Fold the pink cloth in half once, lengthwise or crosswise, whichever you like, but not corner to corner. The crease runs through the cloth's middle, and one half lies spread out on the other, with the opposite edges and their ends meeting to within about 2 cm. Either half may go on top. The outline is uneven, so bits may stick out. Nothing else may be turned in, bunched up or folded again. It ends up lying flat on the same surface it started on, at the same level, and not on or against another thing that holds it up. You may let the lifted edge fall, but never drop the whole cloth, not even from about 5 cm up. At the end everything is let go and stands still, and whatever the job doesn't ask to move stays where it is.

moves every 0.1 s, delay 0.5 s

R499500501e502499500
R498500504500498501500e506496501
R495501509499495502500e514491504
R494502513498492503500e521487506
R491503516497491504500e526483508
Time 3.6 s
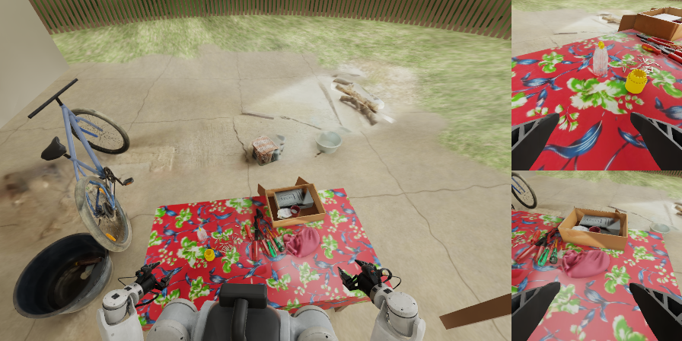C547 R591734332473558577594497535083e575737227 L390766341535557574591499458082e415745231

R489505519496490505500e529478511
R487508522495489506500e532474515
R487511524494489506500e533471519
R486514525492490507500e533467524
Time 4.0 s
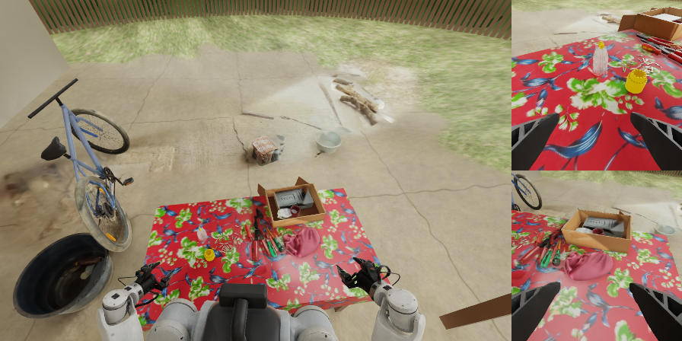C547 R589733336466557575591500541083e580733228 L390766341535557574591499458082e415745231

R485518526490491507500e532464529
R486523527488493507500e530463535
R487528527487495507500e526462540
R490533527486497505500e522462545
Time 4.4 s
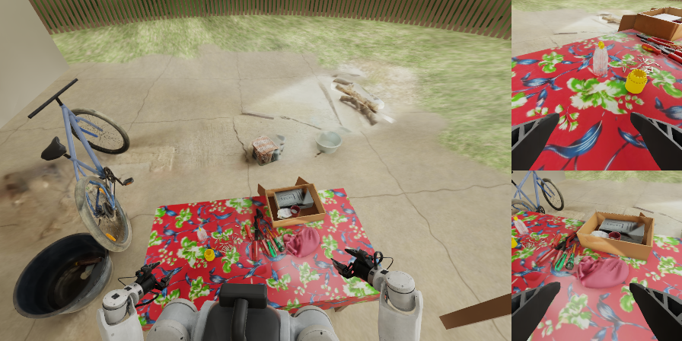C547 R584735345451557565583509555083e592723235 L390766341535557574591499458082e415745231

R493537527484499503500e517462550
R496540527484502501500e511464553
R500543527485504498500e504467554
R504545525486505496500e498471556
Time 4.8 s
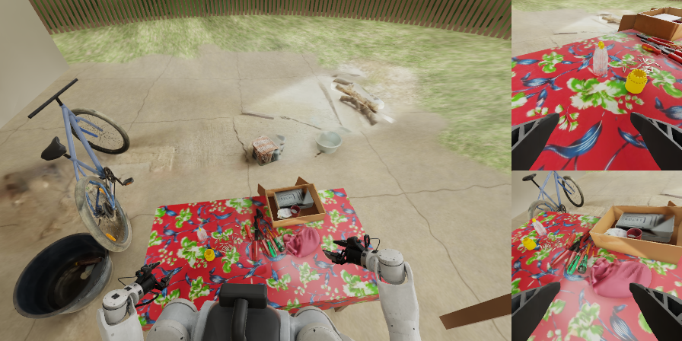C547 R577742357437559551575527561083e604709249 L390766341535557574591499458082e415745231

R507544525487506494500e493475556
R513540526489506491500e488477554
R514537527492506489500e483482552
R516535525493506488500e480486548
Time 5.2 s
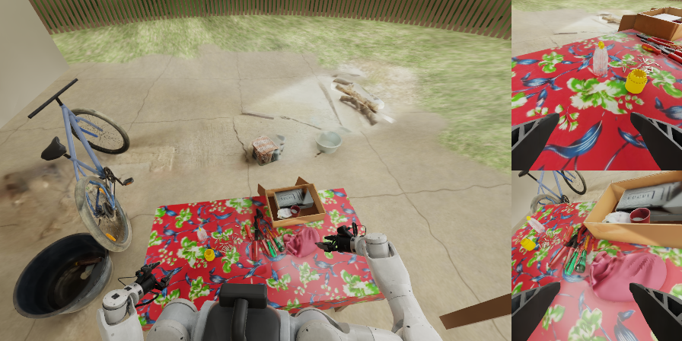C547 R575757369436566539575541552083e609694270 L390766341535557574591499458082e415745231

R515530524494506488500e479490543
R515524525496505489500e478494538
R513519523498504490500e479496533
R511515521500503490500e481497527
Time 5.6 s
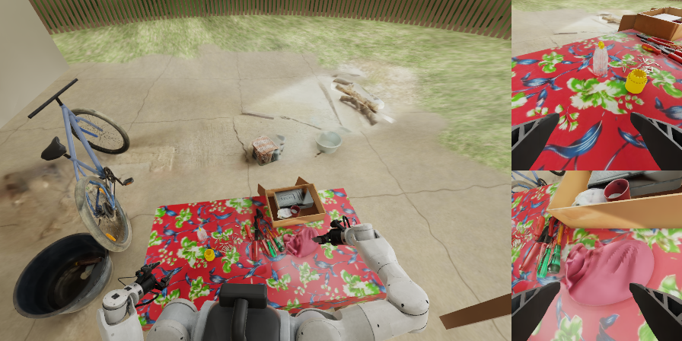C547 R578772381447578534583540539083e606685291 L390766341535557574591499458082e415745231

R508511517500502492500e484498521
R506507512500502494500e488500515
R505505507500501496500e493500508
R502503502e497501504
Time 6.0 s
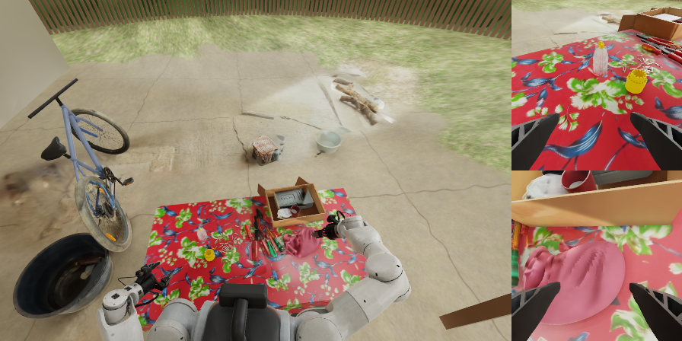C547 R583782392461586533591529530083e598681307 L390766341535557574591499458082e415745231

hold
hold
hold
hold
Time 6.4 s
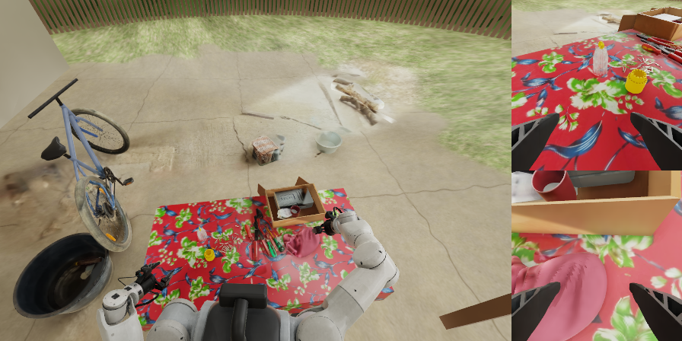C547 R585785398470589534594521528083e593680314 L390766341535557574591499458082e415745231

R501506502500500500463
R501511505500499500463
R501514505500499501476
R501510505500500501494
R501511503
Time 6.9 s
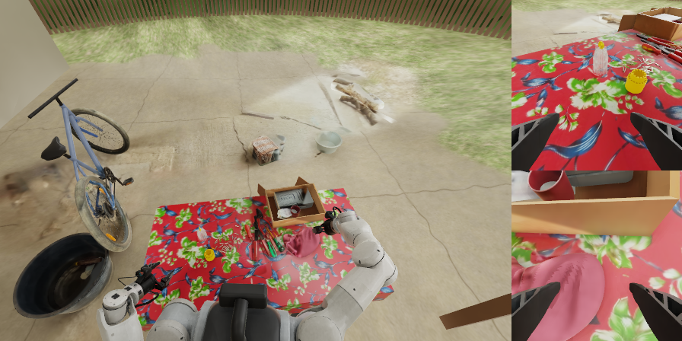C547 R585785398470589534594521528083e592681316 L390766341535557574591499458082e415745231

R499513503
R499511501e491505509
R500507500e492501508
R503506499
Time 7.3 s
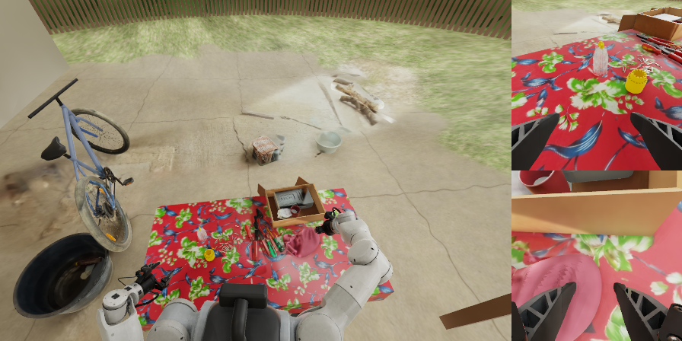C547 R586790399470589533593521529046e590684319 L390766341535557574591499458082e415745231

R502503500500500499460
R500502499500499499460
R500501499500500500469
R500501499499500500488
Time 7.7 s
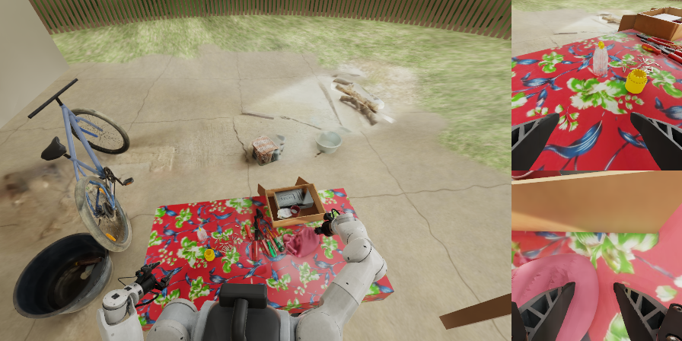C547 R586794400469589533593522529046e588687321 L390766341535557574591499458082e415745231

R500501499499500500492
R500501499500500500492
R500501499500500500492
R498494498
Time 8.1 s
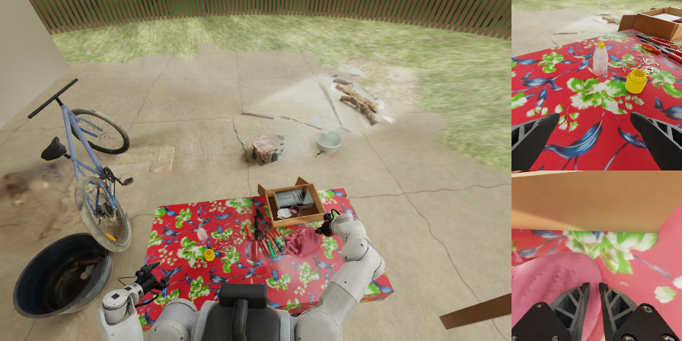C547 R586794400469589534593521529010e587687321 L390766341535557574591499458082e415745231

R496488497500500498492
R491480497501500497492
R486476496501500496492
R481474494502499495492
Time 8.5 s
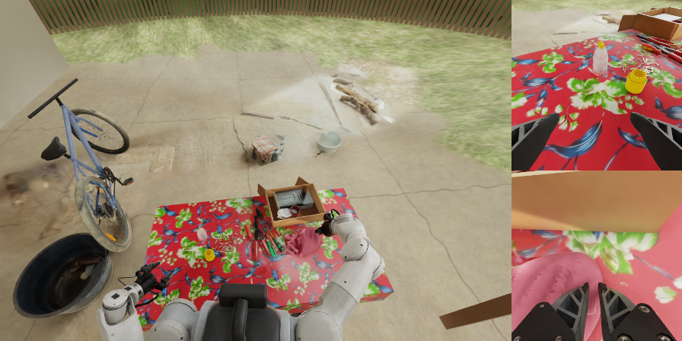C547 R586794400469589534593521529010e587686321 L390766341535557574591499458082e415745231

R477473493502499495492
R474472491502499494492
R471471490503499493492
R480482493502499496492e496479494
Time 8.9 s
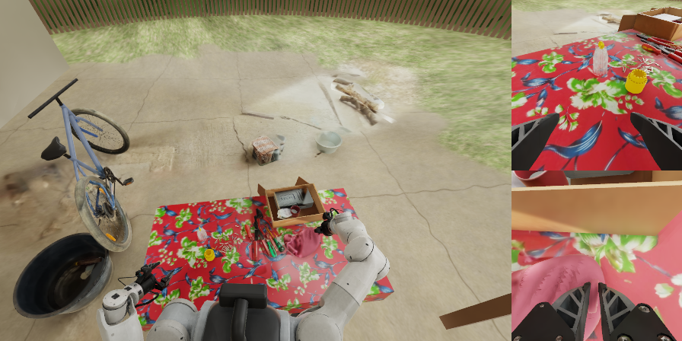C547 R582787399475590535595515529010e589678318 L390766341535557574591499458082e415745231

R492493497e496491499
hold
hold
hold
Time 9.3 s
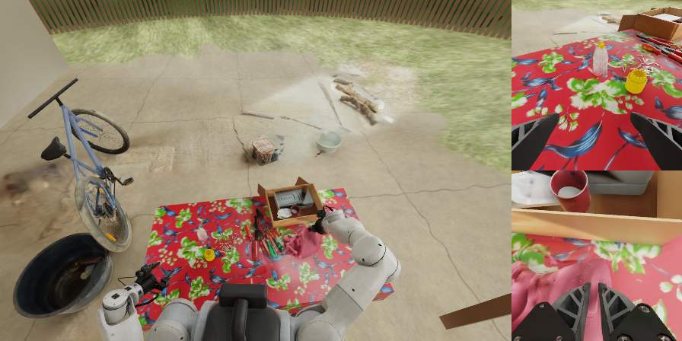C547 R574778396484591537596505529010e589669314 L390766341535557574591499458082e415745231

R494497498500500498492
R489495496501500497492
R485493496501500497492
R485493497502500497492
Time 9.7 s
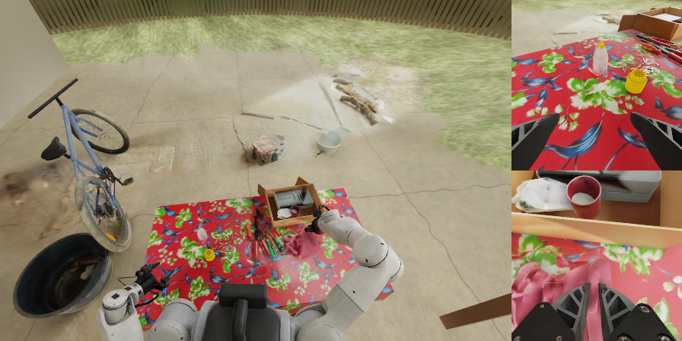C547 R572776395485591538595504530009e588665313 L390766341535557574591499458082e415745231

R485493497502499496492
R485493496501499496492
R485492496501500497492
R486493496502500497492
R485496496502499496492
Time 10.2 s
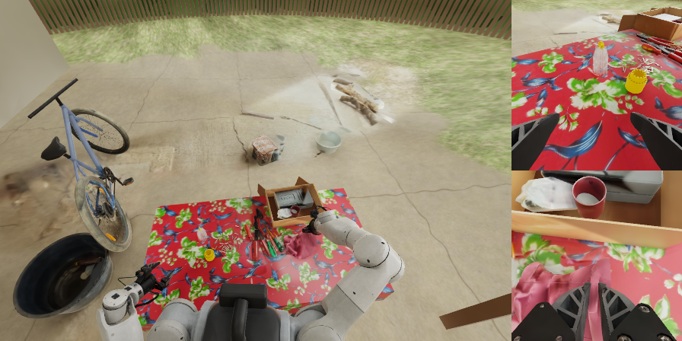C547 R568774393490591539596498529009e587662312 L390766341535557574591499458082e415745231

R484498496501499496492
R484499496501499496492
R484499496502499496492
R484500495502500497492
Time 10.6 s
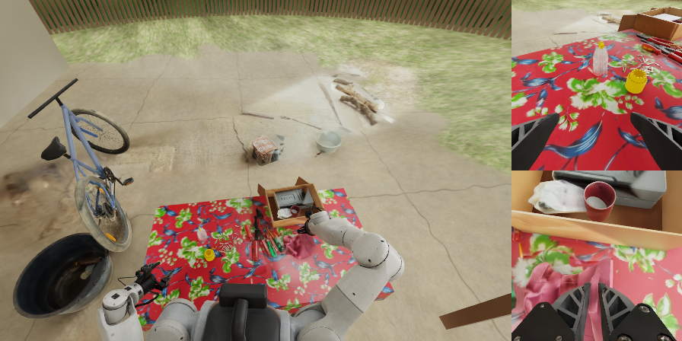C547 R563772392495591541596493529009e586660313 L390766341535557574591499458082e415745231

R484501495501500497492
R484501495501499496492
R485501495501499496492
R486504495501499496492
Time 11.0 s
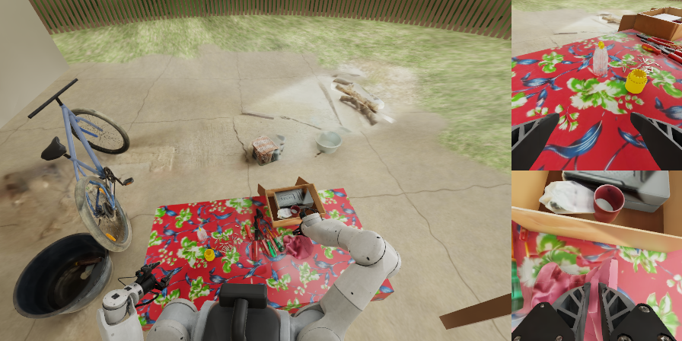C547 R558771390500591542595486529009e583658314 L390766341535557574591499458082e415745231

R486507495501500497492
R485509494501500497492
R486509494501499496492
R486509494500499497492
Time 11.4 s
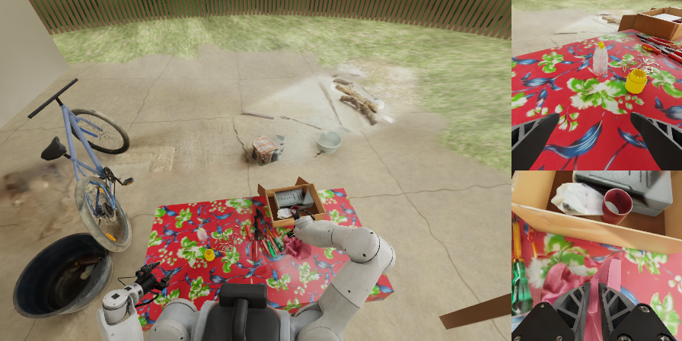C547 R553771389505590544594480528009e579657317 L390766341535557574591499458082e415745231

R486509494500500497492
R487509494501500496492
R486510493500499496492
R491507495
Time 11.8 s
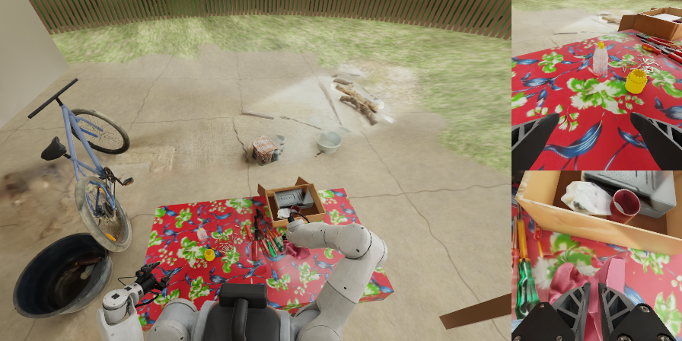C547 R548774387511588546592474528009e575657320 L390766341535557574591499458082e415745231

R493507497
R494510498501500499492
R492513497501500498492
R491514497501500498492
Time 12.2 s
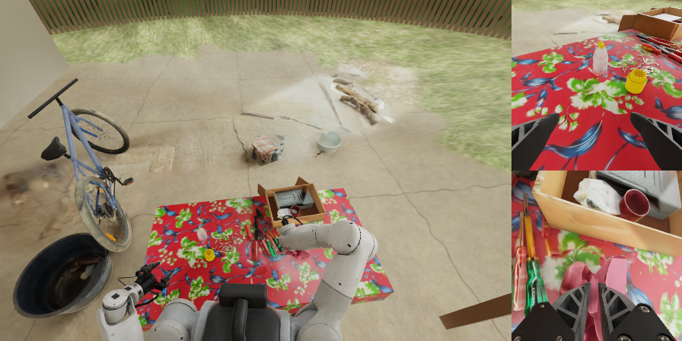C547 R543777386516587547591469528009e570659324 L390766341535557574591499458082e415745231

R491514498501500498492
R492514497500500498492
R492515496500500498492
R492515495
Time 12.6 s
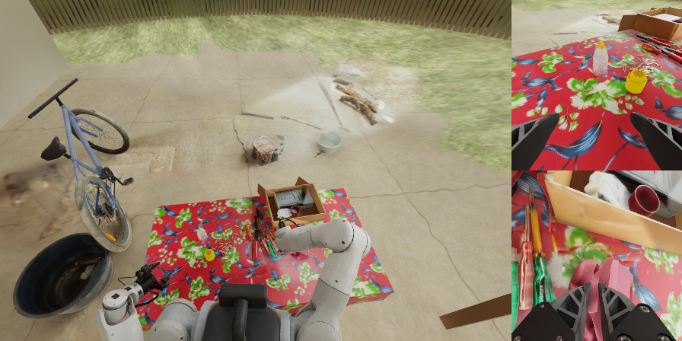C547 R540781384517586548590467528009e567661327 L390766341535557574591499458082e415745231

R494510495499500499515
R496506495498500500515
R498503497499500500511
hold
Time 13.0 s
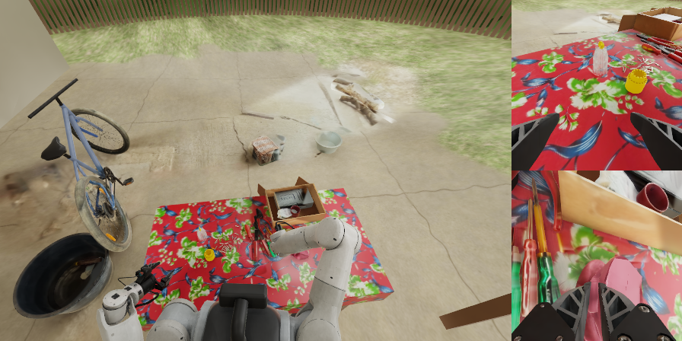C547 R538785385521584550589462527009e562665331 L390766341535557574591499458082e415745231

hold
hold
hold
R498491498500500500518
